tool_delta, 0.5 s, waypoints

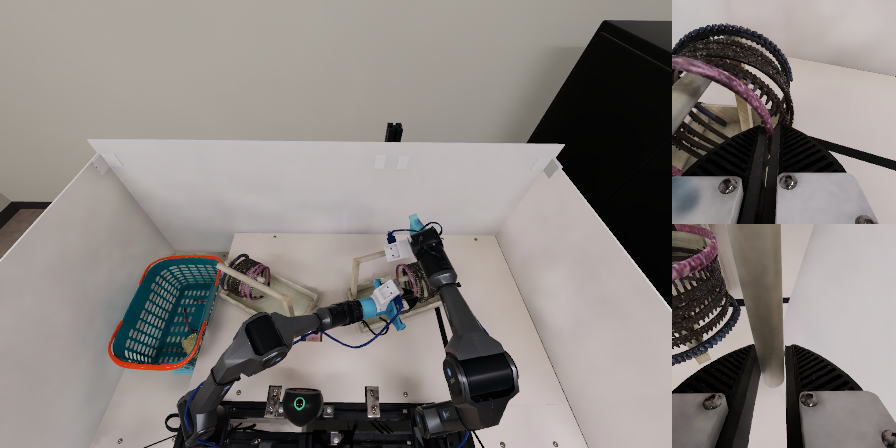R 260 682 488, 25 78 57, -28 -50 82, 17. L 246 816 374, 91 27 31, 33 -4 -94, 3. Camera 923, 1 77 64, 100 -1 0

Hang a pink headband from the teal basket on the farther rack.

R500500500500500500483 L496503515499497501497
